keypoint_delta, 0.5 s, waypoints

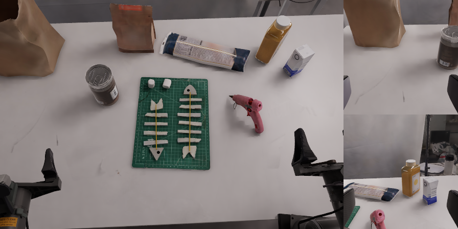R 314 510 192, -7 4 100, 99 8 7, 100. L -315 549 151, -18 29 94, 98 8 17, 100. Camera 744, 0 91 42, 100 0 0

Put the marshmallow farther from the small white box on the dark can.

L519404636528602420533609455
